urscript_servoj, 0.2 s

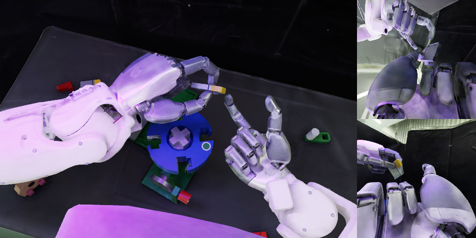R joints 75 -60 -10 116 56 14 12, 445 -57 313, 52 47 71, -17 -77 62, 73, tips -55 -51 202, -53 -136 203, -21 -75 99, -2 -79 92, 15 -87 82. L joints 73 -59 8 117 -84 -25 -11, 447 6 340, 26 -86 -43, 89 5 45, 7, tips -40 89 191, -40 104 193, -20 75 102, 0 77 96, 19 83 84. Camera 187 3 796, 38 9 -92, 24 -97 0
servoj([1.3153, -1.0440, -0.1796, 2.0167, 0.9818, 0.2484, 0.2116]) # right
rq_move(58) # right
set_thumb([-0.055, -0.051, 0.202]) # right
set_index([-0.053, -0.136, 0.203]) # right
set_middle([-0.021, -0.075, 0.099]) # right
set_ring([-0.002, -0.079, 0.092]) # right
set_little([0.015, -0.087, 0.082]) # right
servoj([1.2800, -1.0220, 0.1386, 2.0473, -1.4714, -0.4449, -0.1841]) # left
rq_move(236) # left
set_thumb([-0.040, 0.089, 0.191]) # left
set_index([-0.040, 0.104, 0.193]) # left
set_middle([-0.020, 0.075, 0.102]) # left
set_ring([0.000, 0.077, 0.096]) # left
set_little([0.019, 0.083, 0.084]) # left

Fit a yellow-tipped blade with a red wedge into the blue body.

rq_move(53) # right
set_index([-0.053, -0.135, 0.203]) # right
servoj([1.2990, -1.0795, 0.1435, 2.0744, -1.4520, -0.3870, -0.1574]) # left
rq_move(255) # left
set_thumb([-0.040, 0.089, 0.192]) # left
set_ring([0.000, 0.077, 0.095]) # left
